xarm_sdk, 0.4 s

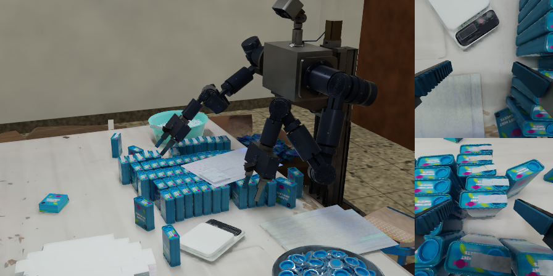R 581 -120 119, 67 -2 -75, -3 -100 0, 92. L 397 420 134, 30 0 -95, -2 -100 0, 91. Camera 1040 1739 864, -32 -88 -34, -94 34 0
right.set_servo_cartesian([581.5, -120.0, 119.3, -180.0, -41.7, -1.7])
right.set_gripper_position(848)
left.set_servo_cartesian([396.8, 419.7, 133.6, -179.9, -17.4, -1.2])
left.set_gripper_position(845)

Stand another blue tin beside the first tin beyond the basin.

right.set_servo_cartesian([584.4, -120.5, 115.9, -179.8, -42.0, -1.6])
right.set_gripper_position(850)
left.set_servo_cartesian([396.8, 419.7, 133.6, -179.9, -17.5, -1.3])
left.set_gripper_position(844)
